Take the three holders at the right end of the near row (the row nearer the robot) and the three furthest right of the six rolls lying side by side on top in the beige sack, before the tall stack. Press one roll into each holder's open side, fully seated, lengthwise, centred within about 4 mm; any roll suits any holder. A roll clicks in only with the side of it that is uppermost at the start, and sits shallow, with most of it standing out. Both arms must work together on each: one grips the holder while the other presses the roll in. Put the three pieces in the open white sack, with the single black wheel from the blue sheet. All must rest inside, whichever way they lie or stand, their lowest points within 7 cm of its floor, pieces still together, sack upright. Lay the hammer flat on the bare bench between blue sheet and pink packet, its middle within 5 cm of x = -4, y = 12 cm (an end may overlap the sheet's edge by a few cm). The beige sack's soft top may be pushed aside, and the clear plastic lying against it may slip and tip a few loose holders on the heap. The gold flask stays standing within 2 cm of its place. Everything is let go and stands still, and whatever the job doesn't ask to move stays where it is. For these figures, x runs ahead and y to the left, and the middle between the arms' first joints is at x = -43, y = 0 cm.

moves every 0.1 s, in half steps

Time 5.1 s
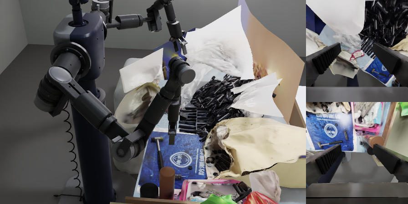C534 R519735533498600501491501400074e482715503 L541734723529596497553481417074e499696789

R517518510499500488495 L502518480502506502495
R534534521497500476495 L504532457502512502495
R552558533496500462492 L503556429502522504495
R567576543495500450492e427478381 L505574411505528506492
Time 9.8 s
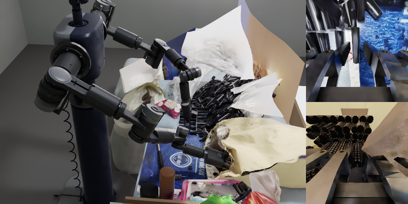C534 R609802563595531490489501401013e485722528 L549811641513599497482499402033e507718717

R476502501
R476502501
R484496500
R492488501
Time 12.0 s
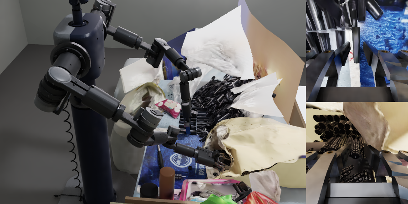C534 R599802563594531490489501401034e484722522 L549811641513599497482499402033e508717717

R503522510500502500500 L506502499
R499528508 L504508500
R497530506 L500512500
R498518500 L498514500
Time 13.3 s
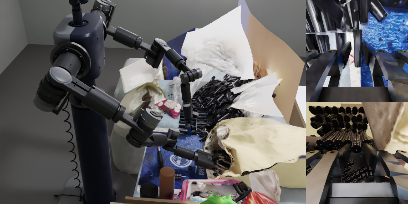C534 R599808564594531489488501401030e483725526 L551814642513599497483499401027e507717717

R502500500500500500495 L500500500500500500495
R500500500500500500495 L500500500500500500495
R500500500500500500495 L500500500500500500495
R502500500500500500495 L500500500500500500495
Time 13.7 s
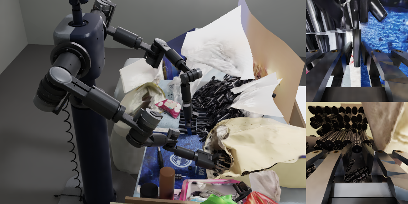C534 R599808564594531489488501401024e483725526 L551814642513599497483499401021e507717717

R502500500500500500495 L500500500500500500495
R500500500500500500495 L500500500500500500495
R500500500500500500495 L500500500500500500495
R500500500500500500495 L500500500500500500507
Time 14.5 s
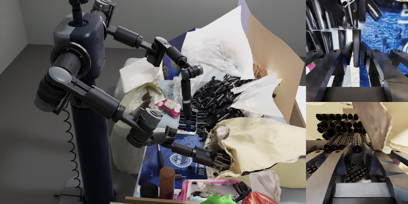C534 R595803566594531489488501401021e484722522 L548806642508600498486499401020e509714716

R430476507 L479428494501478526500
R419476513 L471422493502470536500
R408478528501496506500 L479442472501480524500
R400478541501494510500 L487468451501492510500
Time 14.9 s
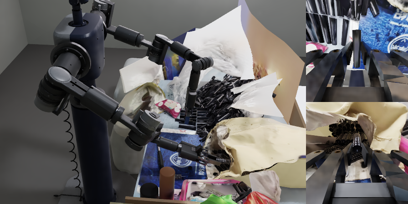C534 R577798570594534490489501401021e483720516 L543794640489599499503499400019e509706707

R395476557501490512500e492498477 L487486453
R394480563501490514500e493504487 L491494457
R397490573503492514500 L495496474
R404498585501490514500 L497498492e502488498
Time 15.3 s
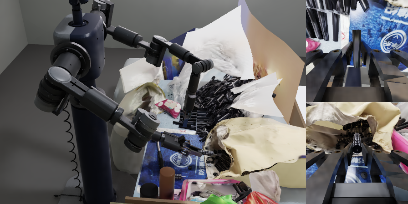C534 R555795582590542495495500400021e482721515 L540792632487599499503499400019e506704698

R413512592501492514500 Le507488507
R420520603501492514500 L505500506
R421528611502492516500 L504500502
R423532613502492516500
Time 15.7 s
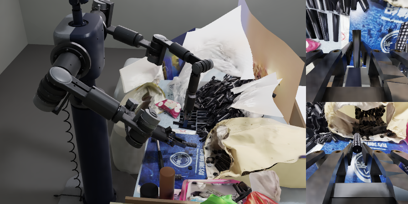C534 R538799602585552500500500400021e483727528 L541792632487599500503500400019e507702698

R437526609501494514500
R451520604503494510500
R474508597503496506500
R490502594
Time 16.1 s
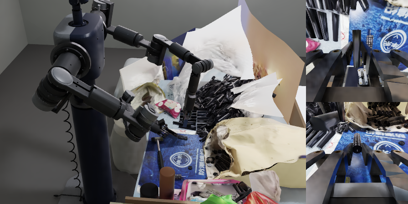C534 R531803622582558503503501400021e480732544 L541792632487599499503500400019e507702698

R498494573e478528555 Le505492508
R499490550e477526533 Le507490507
R497498524 L502500504
R499500506
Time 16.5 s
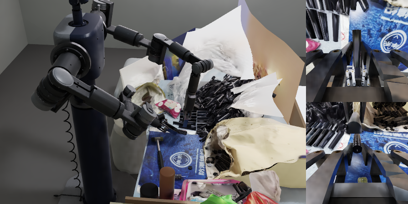C534 R531802631581558503503501400021e478736551 L541792632487599500503500400019e507701698

hold
hold
hold
hold
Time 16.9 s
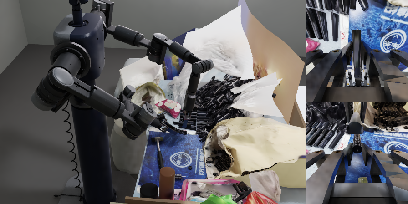C534 R531802631581558503503501400021e478736551 L541792632487599499503500400019e507701698

hold
R500490502
R500480504
R500478504
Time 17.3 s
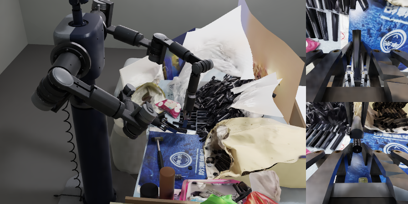C534 R531800631581558503503501400021e478735551 L541792632487599499503500400019e507701698

R501478506e492510499
R500486504e490514497
hold
hold
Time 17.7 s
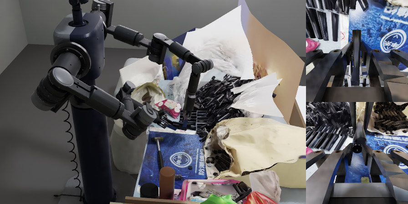C534 R530797633581558504504501400021e477736551 L541792632487599499503500400019e507701698

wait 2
R501502494
R503504486
R503504490
R502502496
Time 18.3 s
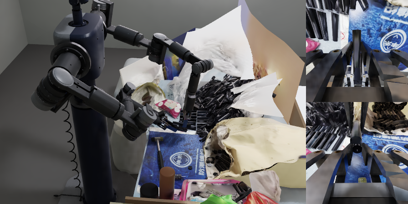C534 R531798631581558503503501400021e477736550 L541792632487599499503500400019e507701698

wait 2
R504492504
R509486505
R508484503
R506484501
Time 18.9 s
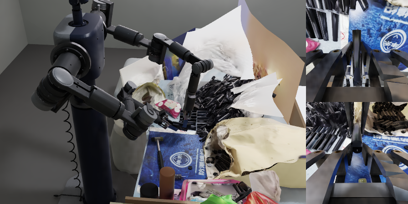C534 R532796631581559503503501400021e478736550 L541792632487599499503500400019e507701698

R504490502e494510497
Re492512499
R498504498
hold
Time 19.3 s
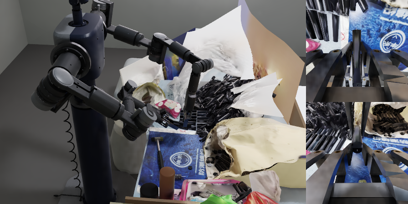C534 R532795632581558503503501400021e477736550 L541792632487599499502500400020e507700698

hold
L500500498
L500500496
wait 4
L500500498
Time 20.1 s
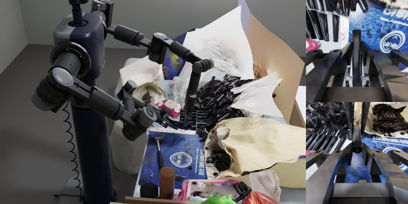C534 R532795632581558503503501400021e477736550 L541792632487599499503500400020e507700698

L500500496
L500500498
L500498498
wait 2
L500500502
L500500504
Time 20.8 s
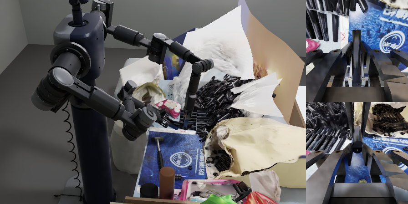C534 R532795631581558503503501400021e477736550 L541792632487599499503500400020e507700698

hold
hold
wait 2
L500500502
L500500504
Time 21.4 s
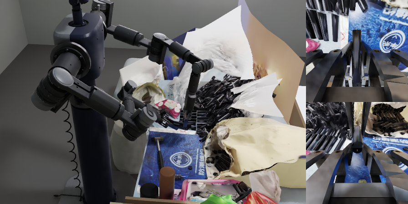C534 R532795631581558503503501400021e477736550 L541792632487599499503500400020e507700698

hold
hold
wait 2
R494498501
R490496501
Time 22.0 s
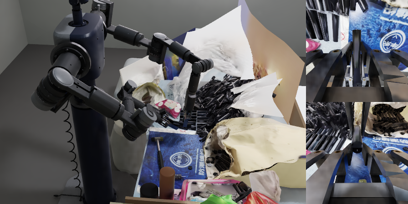C534 R532794632581558503503501400021e477736550 L541792632487599499502500400020e507700698

R494498501
hold
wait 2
R502496500
R506492499
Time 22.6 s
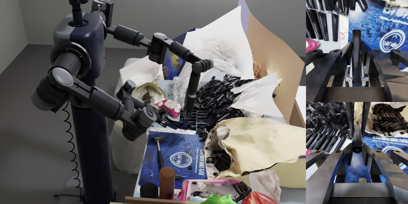C534 R531794632581559503503501400021e477736550 L541792632487599499502499400020e507700698

R504494500
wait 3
R502498498
R502500496
hold
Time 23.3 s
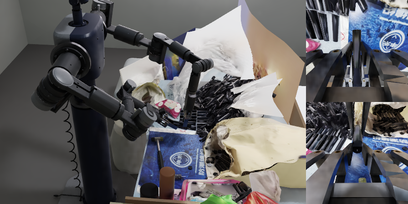C534 R531794632581559504504501400021e477736550 L541791632487599499502499400020e507700698

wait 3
R502500500
R506500499
R508502499
R508502499
R504500500
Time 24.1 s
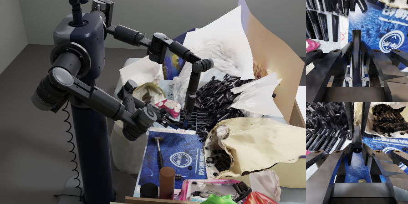C534 R532794631581559503503501400021e478736549 L541791631488599499503499400020e507700698

Re492510499
Re492510499
R498504500
hold
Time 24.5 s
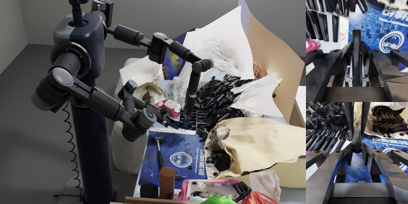C534 R533793631581558503503501400021e477737549 L542791631488599499503499400019e507700698

hold
R502496500
R504494500
R502496500
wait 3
R504498502
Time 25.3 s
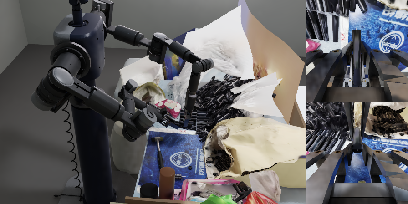C534 R533793631581559503503501400021e477737549 L542791631488599499503499400019e507700698

R506496501
R504496502
hold
hold
hold
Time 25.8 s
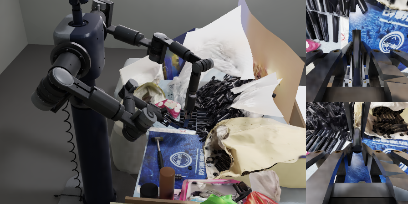C534 R534793631581559503503501400021e477736549 L542791632488599499503499400019e507700698

R500500500500500500515
R500500500500500500515
R500500500500500500512
hold
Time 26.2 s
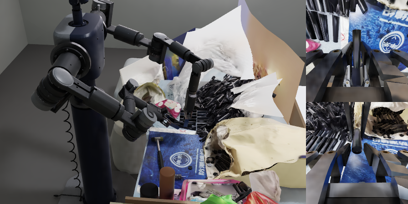C534 R534792631581558503503501400033e477736549 L542791632488599499503499400019e507700698

hold
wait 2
R480494498 L506480501
R460490498 L510458501
R459490490 L512452503
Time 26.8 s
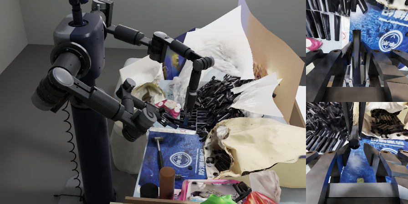C534 R530790630582558503503501400034e477736548 L542787632487599499503500400019e508698699

R468492479 L513450505
R494496446 L495464529500500502500
R513500416 L477476553500502504500
R532500400500504496500 L459488587501504506500
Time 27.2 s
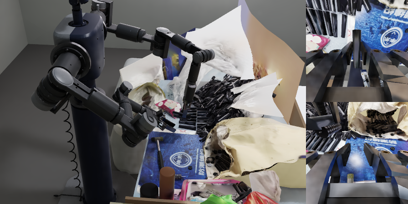C534 R529789619582558503503502400034e478735537 L539780639485599500501500400019e512696709

R542502401497504494500 L443496609503506510500
R556506398497506490500 L434502620503508512500e518514631
R571504392498510484500 L437502623503504510500e508516632
R575508392498512484500 L435500624503506510500
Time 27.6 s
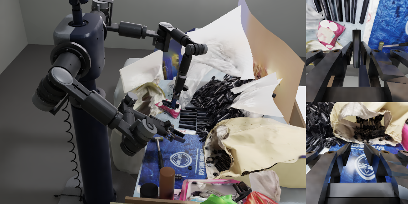C534 R541790599586551500499501400034e477732521 L525779664478598503496503400019e515699735

R575510392498512484500 L432500622501506510500
R577508395498512484500e498474446 L434500620503504510500
R579508395496510484500e497474452 L434502622503504510500
R587504408497508486500 L432504618503504510500
